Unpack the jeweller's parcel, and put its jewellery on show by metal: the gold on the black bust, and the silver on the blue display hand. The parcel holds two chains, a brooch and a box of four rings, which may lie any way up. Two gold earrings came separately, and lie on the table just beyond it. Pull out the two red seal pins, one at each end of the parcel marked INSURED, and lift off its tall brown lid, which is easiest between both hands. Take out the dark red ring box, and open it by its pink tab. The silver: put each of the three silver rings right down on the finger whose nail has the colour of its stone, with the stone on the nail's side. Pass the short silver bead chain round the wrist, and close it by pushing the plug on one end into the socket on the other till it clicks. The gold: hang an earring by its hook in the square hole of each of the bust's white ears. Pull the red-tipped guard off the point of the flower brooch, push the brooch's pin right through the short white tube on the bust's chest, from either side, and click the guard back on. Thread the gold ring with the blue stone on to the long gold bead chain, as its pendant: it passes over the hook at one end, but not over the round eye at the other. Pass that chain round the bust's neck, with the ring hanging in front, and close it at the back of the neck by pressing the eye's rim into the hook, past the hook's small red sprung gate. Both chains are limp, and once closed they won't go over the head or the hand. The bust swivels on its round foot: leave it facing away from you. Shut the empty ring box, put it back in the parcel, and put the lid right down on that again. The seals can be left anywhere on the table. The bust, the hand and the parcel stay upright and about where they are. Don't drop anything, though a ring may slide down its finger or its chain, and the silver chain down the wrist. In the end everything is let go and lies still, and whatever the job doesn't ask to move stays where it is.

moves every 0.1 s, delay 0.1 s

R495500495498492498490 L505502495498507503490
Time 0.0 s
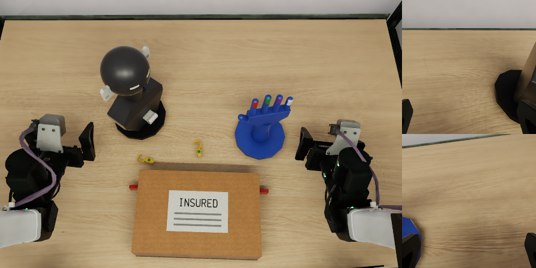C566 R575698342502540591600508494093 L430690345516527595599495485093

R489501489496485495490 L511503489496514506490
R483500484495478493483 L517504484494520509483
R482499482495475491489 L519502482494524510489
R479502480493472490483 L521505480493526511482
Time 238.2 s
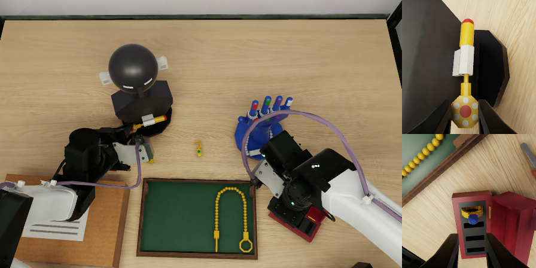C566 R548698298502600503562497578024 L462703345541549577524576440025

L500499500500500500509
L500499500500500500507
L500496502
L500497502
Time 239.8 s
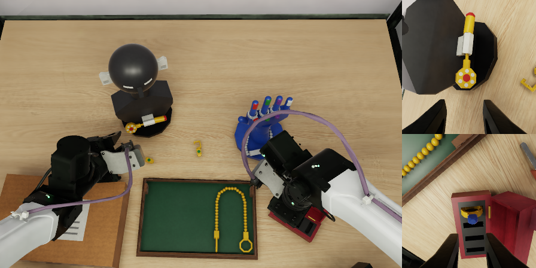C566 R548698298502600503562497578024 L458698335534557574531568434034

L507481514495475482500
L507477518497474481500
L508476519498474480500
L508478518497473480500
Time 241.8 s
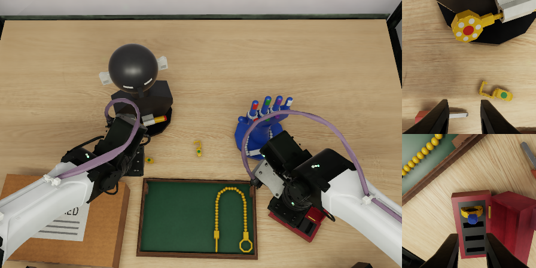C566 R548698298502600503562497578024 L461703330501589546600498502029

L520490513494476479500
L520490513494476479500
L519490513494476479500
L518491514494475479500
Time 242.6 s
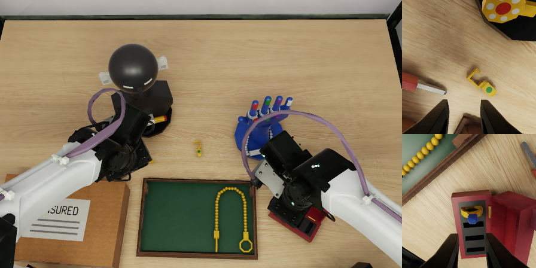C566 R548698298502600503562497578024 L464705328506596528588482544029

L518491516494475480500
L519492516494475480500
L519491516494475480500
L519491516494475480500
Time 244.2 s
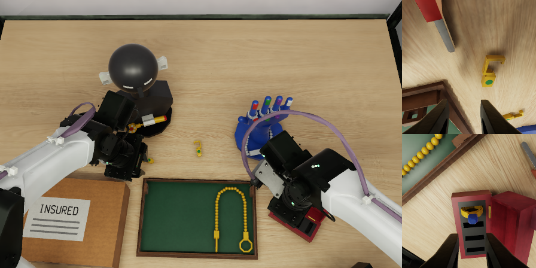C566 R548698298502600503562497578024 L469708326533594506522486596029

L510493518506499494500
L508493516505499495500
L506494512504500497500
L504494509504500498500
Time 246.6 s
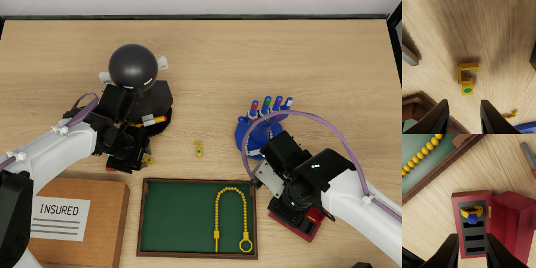C566 R548698298502600503562497578024 L470710331536593505530483594029

L502512503499503500500
L502510504
L502508504
L503506505
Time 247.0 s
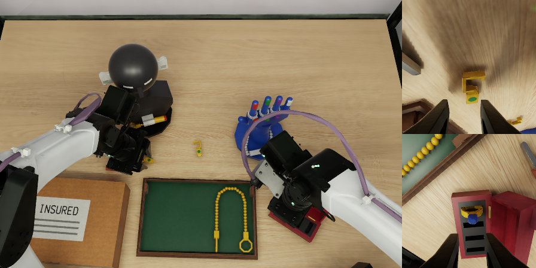C566 R548698298502600503562497578024 L470712330536593504531484594029

L503505505
L502505504
L502505504
L502505503
L502503502
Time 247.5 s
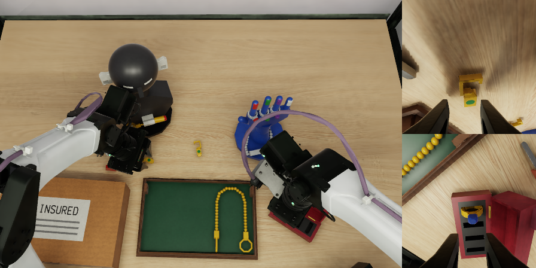C566 R548698298502600503562497578024 L470713331536593504532484593029

L501500502
hold
hold
hold
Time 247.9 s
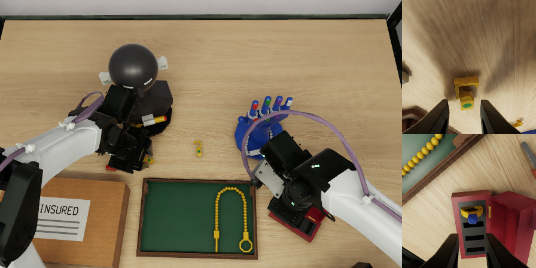C566 R548698298502600503562497578024 L471713331536593504533483593029

hold
hold
L500501499499500500471
L500501499499500500471
L500501499500500500484
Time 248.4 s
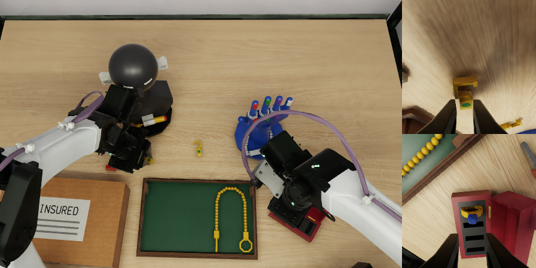C566 R548698298502600503562497578024 L471713332537593504533483593000

L498503498
L499502498
L498502498
L498502498
L498502498
L498502498
L498502498
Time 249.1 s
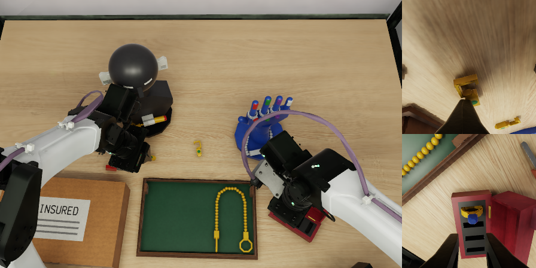C566 R548698298502600503562497578024 L471713332538593504533483593000

L498502498
L499501498
L499501498
L499501498
L499501498
L499501498
L499501498
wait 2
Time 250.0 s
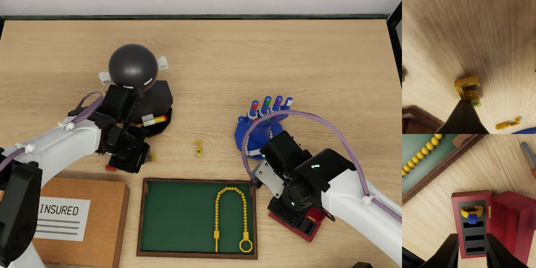C566 R548698298502600503562497578024 L471713332538593504533482593000

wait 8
L500495499498495500514
L501489500498490500509
L503488503497483499523
L505485509497477499513
L507485510499481498511
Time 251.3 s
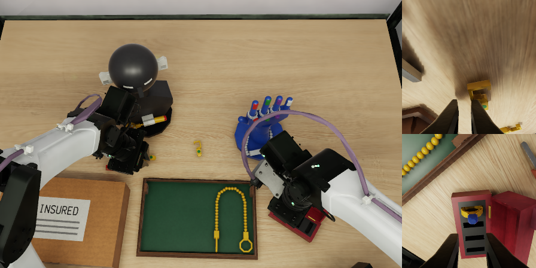C566 R548698298502600503562497578024 L469713330534594504523488597023

L508486510501487497500
L507486511502493497500
L507486511503496496500
L507486511504498496500
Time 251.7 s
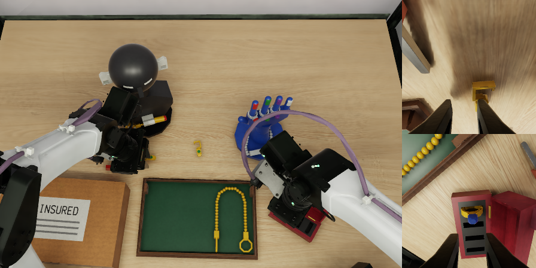C566 R548698298502600503562497578024 L469713330533594504513491599024

L507486511504498496500
L507486511504499497500
L507488510504500497500
L506491509503500497500
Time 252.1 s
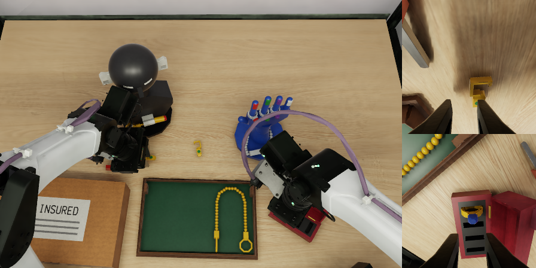C566 R548699298502600503562497578024 L470712331534594506511490599024

L504495505
L503498502
L503498502
L503499502
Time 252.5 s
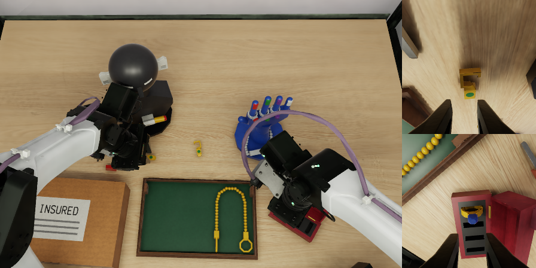C566 R548699298502600503562497578024 L470710332535593507511488599024

L502499502
L502499502
L501499502
L501499503
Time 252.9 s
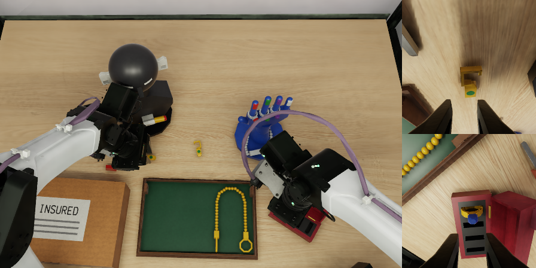C566 R548699298502600503562497578024 L471710332536593507511488599024

L501499503
L501499502
L501499502
L501499503
L500499503
L500499502
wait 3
L502504502503500500500
L502507503504500500500
L503510504505500501500
L501511501504500501500
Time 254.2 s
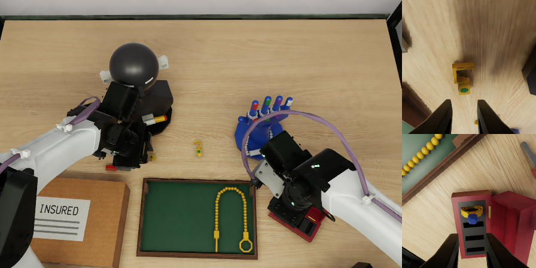C566 R548699298502600503562497578024 L472709334537592510511484598024

L498515498
L496518496499499504500
L495520495498499504500
L494520494497499505500
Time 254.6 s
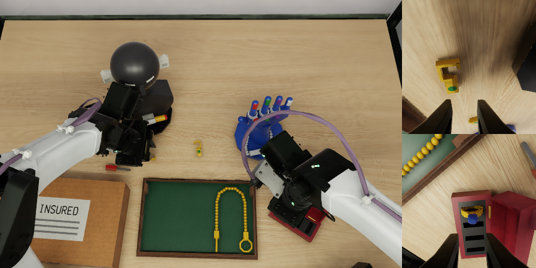C566 R548699298502600503562497578024 L473710336538591513511481597024

L494520493497499504500
L493520491496499505500
L493520490496499505500
L493520489496499505500
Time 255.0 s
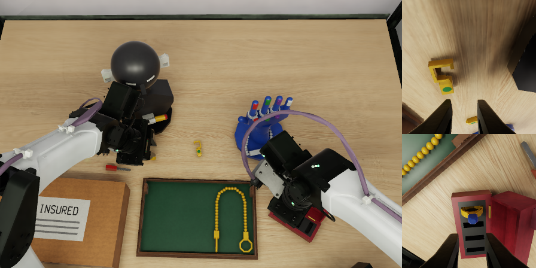C566 R548699298502600503562497578024 L473710337539591515511479597024

L493520489495499505500
L493518489495499504500
L494513491496499503500
L495508493497499502500
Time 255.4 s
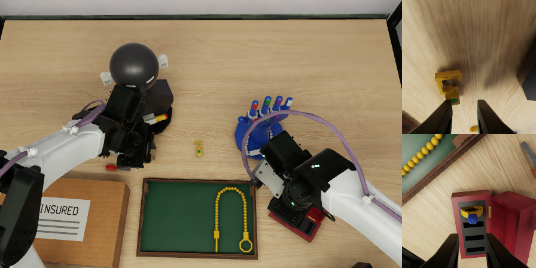C566 R548699298502600503562497578024 L473712336537592514512481597024

L495508493497499502500
L496507490497500502500
L496507486497500502500
L496507484497500502500
L496507481497500502500
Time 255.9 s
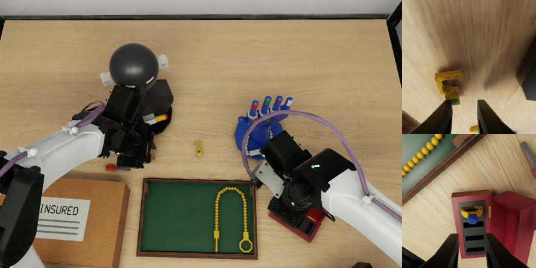C566 R548699298502600503562497578024 L473712336537592515511480597024

L496507480495500502500
L495507478495500502500
L495507475493500502500
L495507474493500503500
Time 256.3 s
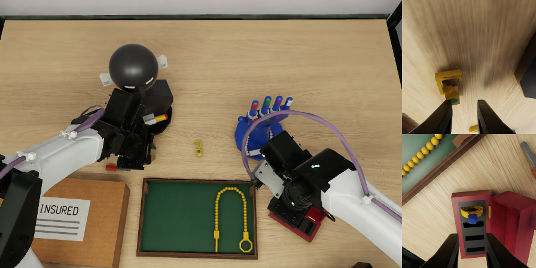C566 R548699298502600503562497578024 L473712336537591518510477597024

L495508475492501503500
L494508478492501503500
L492507481493500503500
L492506482493500503500
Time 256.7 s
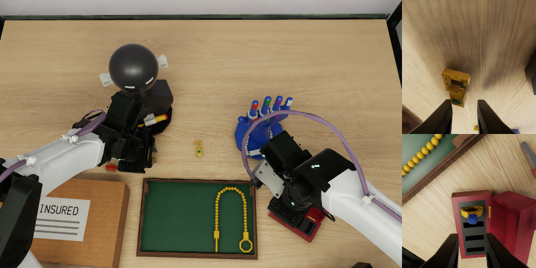C566 R548699298502600503562497578024 L474713333537591517511478597024

L492505483493500503500
L495501489495500502500
L496499493497500501500
L497499495
